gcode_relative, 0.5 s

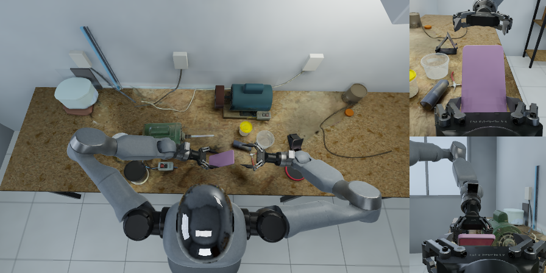R 331 -176 249, 11 99 0, 99 -11 0, 101. L 323 -65 172, -3 -87 -49, -100 1 5, 76. Camera -26 3 1336, 38 0 -92, 2 -100 0

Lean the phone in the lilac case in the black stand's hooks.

T1 G91 G1 X0.0 Y0.0 Z0.0 A0.0 B0.0 C0.0 S101.5
T2 G91 G1 X12.8 Y-19.3 Z60.0 A-17.5 B-1.9 C-5.0 S63.8
